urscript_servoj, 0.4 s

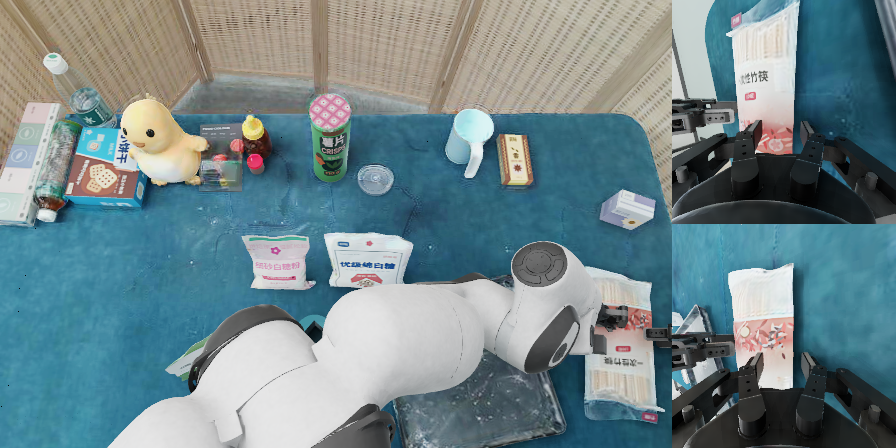R joints -32 39 -19 -105 40 107 -114, 410 -578 32, 7 61 -79, -8 -79 -61, 46. L joints -34 62 -30 -81 -13 164 110, 424 -457 32, -6 -62 -79, 8 78 -62, 46. Camera 248 -1 872, 36 3 -93, 10 -100 0
servoj([-0.5652, 0.6824, -0.3359, -1.8383, 0.7036, 1.8685, -1.9948]) # right
rq_move(116) # right
servoj([-0.5968, 1.0800, -0.5149, -1.4157, -0.2329, 2.8686, 1.9134]) # left
rq_move(117) # left

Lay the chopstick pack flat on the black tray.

servoj([-0.5471, 0.6488, -0.3288, -1.8867, 0.7041, 1.8881, -1.9842]) # right
servoj([-0.6026, 1.0757, -0.5112, -1.4121, -0.2332, 2.8609, 1.9052]) # left
